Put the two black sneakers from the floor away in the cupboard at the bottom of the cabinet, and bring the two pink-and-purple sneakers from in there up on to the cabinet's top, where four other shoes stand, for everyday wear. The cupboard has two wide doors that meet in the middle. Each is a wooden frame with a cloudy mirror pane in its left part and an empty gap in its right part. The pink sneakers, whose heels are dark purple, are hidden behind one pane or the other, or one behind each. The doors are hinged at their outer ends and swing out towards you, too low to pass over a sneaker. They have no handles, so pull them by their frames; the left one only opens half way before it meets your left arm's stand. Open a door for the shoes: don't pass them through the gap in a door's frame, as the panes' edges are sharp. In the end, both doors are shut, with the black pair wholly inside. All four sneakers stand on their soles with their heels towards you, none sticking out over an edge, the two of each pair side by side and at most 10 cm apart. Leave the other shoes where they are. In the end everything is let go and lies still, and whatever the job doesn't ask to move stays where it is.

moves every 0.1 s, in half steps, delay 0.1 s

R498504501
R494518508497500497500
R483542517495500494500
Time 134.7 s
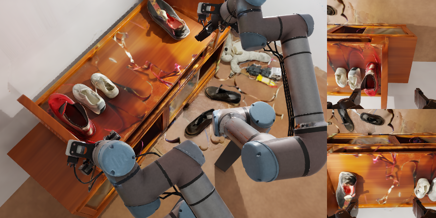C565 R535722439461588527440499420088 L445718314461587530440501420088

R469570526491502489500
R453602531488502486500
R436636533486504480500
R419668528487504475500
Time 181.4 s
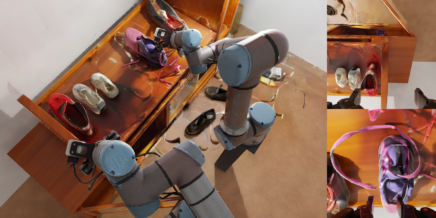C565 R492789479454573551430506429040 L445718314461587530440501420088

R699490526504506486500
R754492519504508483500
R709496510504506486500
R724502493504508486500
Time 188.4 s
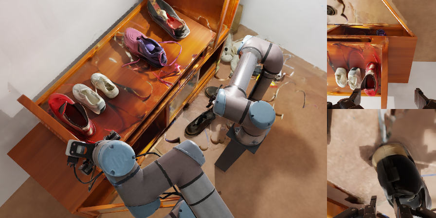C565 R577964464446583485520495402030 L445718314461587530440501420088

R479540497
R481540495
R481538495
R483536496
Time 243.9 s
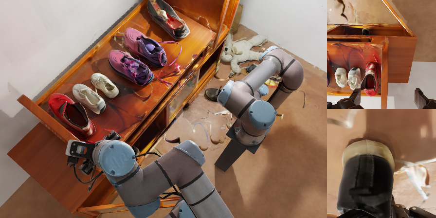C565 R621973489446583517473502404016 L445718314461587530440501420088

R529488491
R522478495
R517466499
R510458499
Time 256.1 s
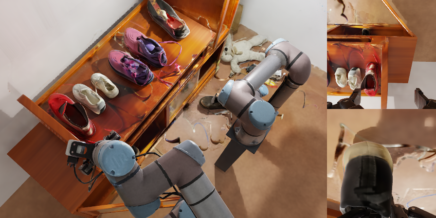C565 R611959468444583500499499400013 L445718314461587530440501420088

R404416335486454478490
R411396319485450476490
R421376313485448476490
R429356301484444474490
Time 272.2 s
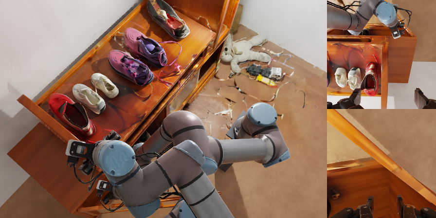C565 R431862297457590500438470428041 L445718314461587530440501420088

R491360371482500491500
R497392403486500493500
R501428436491500495500
R502458462495500497500
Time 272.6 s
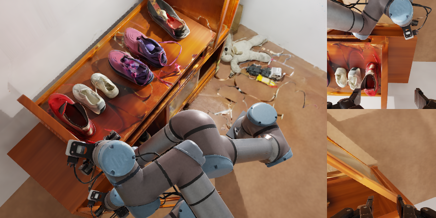C565 R429845281460591493437467430041 L445718314461587530440501420088

R502478480
R501488489
R500494494
R499496496
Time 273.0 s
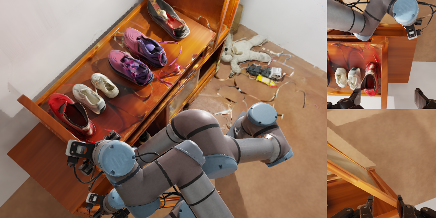C565 R429841278461592492436467431041 L445718314461587530440501420088

hold
hold
hold
hold
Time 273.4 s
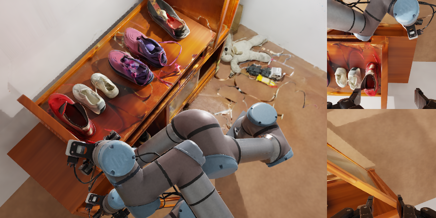C565 R429841277461592491436467431041 L445718314461587530440501420088

R518544493510504494500
R559630480536512478500
R603708473561518467500
R596692477558516470500
R597676481558514475500
R568618490541508484500
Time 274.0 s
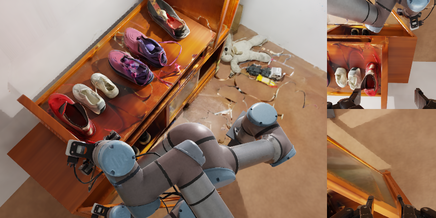C565 R438859274471595510430486430041 L445718314461587530440501420088

R546574495526504491500
R527542498516502494500
R514524501507500496500
R508514501
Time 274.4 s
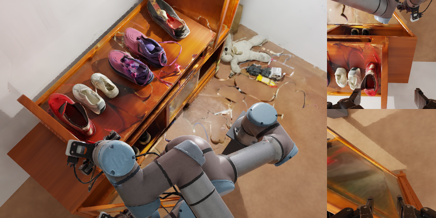C565 R444869273476594524427499431041 L445718314461587530440501420088

R505510503
R503506503
R501504502
hold
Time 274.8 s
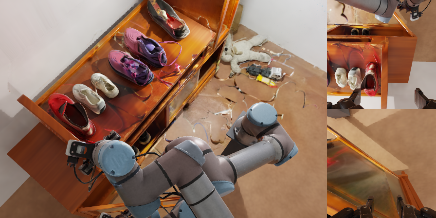C565 R445871273477594525427501431041 L445718314461587530440501420088

hold
hold
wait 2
R497500513501500502460
R497500524501500502460
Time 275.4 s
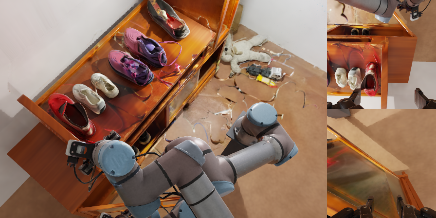C565 R445871273477594525428501431041 L445718314461587530440501420088

R496502535503500503460
R495502544
R493500548503500503473
R493500548503498503489
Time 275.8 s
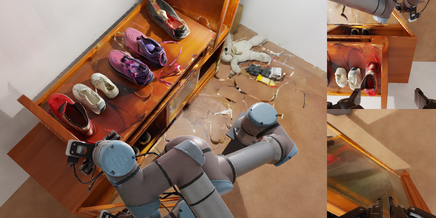C565 R444872277477594526428501431006 L445718314461587530440501420088

R493500548
R493500548504498505500
R491498549506496508500
R491498549508496509500
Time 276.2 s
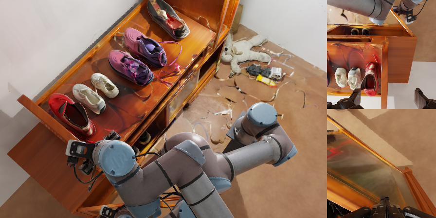C565 R444872282475593526428501430000 L445718314461587530440501420088

R490498553509496511500
R490498550509494511500
R489496549509494511500
R486498548511494509500
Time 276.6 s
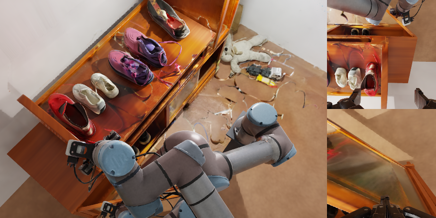C565 R443873288471591529430500429000 L445718314461587530440501420088

R484498550512494511500
R484500550512494511500
R484502550512494511500
R489502540509496508500
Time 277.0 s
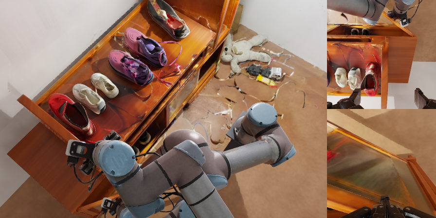C565 R441872294466588532432500427000 L445718314461587530440501420088

R488502539506496508500
R487502537506496508500
R484502540508494509500
R481502542508494509500
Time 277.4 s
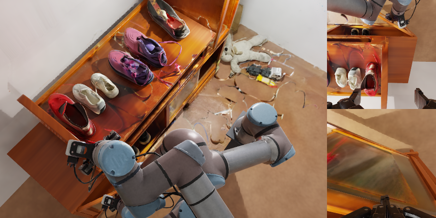C565 R439872299462586534433500426000 L445718314461587530440501420088

R479502546511494509500
R484502537508496506500
R481502537509496508500
R480502535508496509500
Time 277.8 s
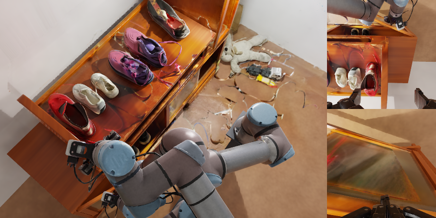C565 R436872304458583536435500424000 L445718314461587530440501420088

R479502534508496509500
R477502535508496509500
R479502534506496508500
R480502532506496508500
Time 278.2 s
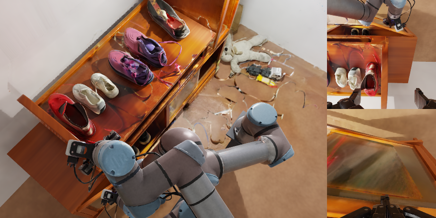C565 R434872307455581538436500423000 L445718314461587530440501420088

R483502527505496506500
R484502524505496506500
R485502520505498506500
R484502518504498505500
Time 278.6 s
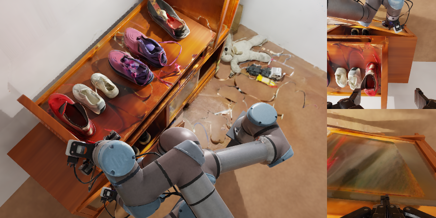C565 R432872311452578539438500422000 L445718314461587530440501420088

R486502517504498505500
R484500516504498505500
R486500514504498505500
R488500513
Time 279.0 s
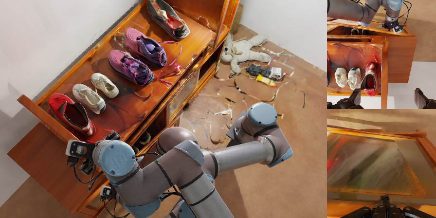C565 R430873313450577539438500421000 L445718314461587530440501420088

R489500512
R491500511503498503500
R491500511
R492500509
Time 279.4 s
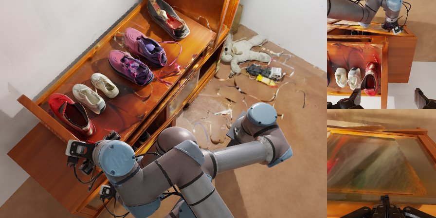C565 R429873314448576540439500421000 L445718314461587530440501420088

R492500509503498503500
R492500506
R492500506
R492500506
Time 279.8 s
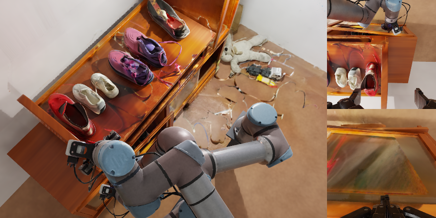C565 R428873315447575540440500420000 L445718314461587530440501420088

R492500506503500503500
R494500508
R494500508
R495500507
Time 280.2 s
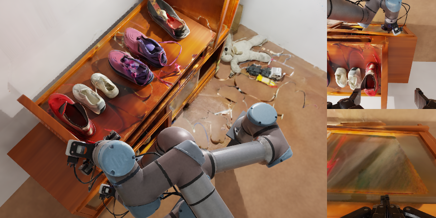C565 R427873316447574540440500420000 L445718314461587530440501420088

R495500507
R494500505501500502500
R495500504
R495500504
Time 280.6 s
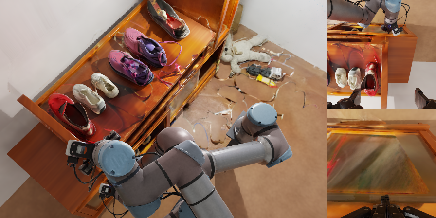C565 R426873316446574541440500420000 L445718314461587530440501420088

hold
hold
hold
hold
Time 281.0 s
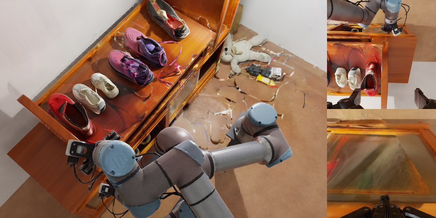C565 R426873317446573541440500420000 L445718314461587530440501420088

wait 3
R497500503
R492500506
R491500508
R491500508
R494502505
R495502504
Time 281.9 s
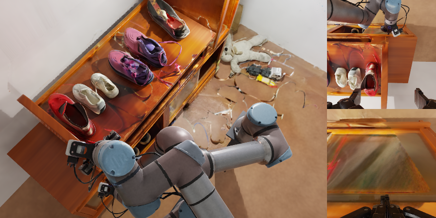C565 R425873318446573541440500420000 L445718314461587530440501420088

R506498495
R517494489
R526490481
R533486475
R534482472
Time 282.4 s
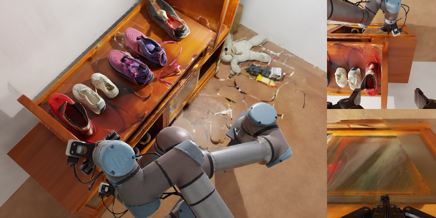C565 R426873317446573541440500420000 L445718314461587530440501420088

R532482473
R533478477500498500540
R533472480500498500540
R534468485500498500540
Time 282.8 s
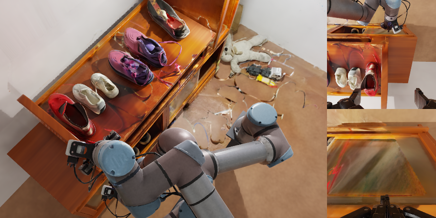C565 R430871314446573541440501420000 L445718314461587530440501420088

R532464486500500500540
R534462487500500500540
R534460487500500500531
R534460487500500500520
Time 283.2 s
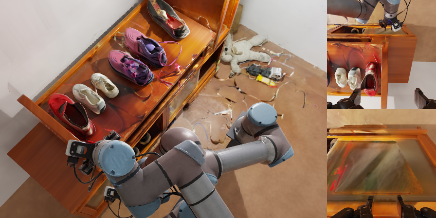C565 R434867313446573541440501420040 L445718314461587530440501420088

R526468491500500500520
R518478493500500500509
R510486494
R506492495
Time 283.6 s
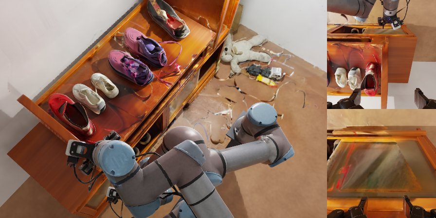C565 R437864312446573541440501420061 L445718314461587530440501420088

R503494497
R503496497
R502496499
hold
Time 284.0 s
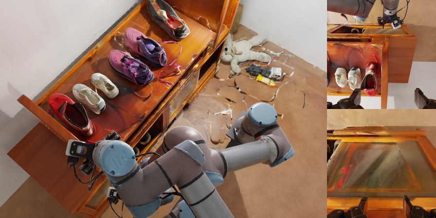C565 R438863311446573541440501420060 L445718314461587530440501420088

hold
hold
hold
hold
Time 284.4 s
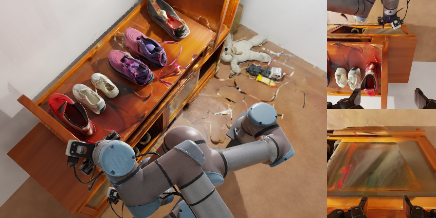C565 R438863311446573541440501420060 L445718314461587530440501420088

hold
hold
hold
hold
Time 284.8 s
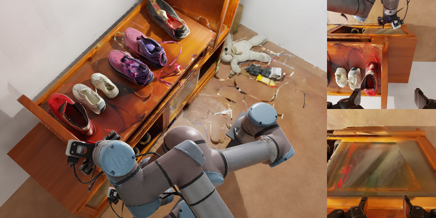C565 R438863311446573541440501420060 L445718314461587530440501420088

hold
hold
hold
hold
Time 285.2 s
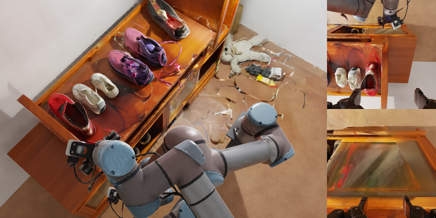C565 R438863311446573541440501420060 L445718314461587530440501420088

hold
hold
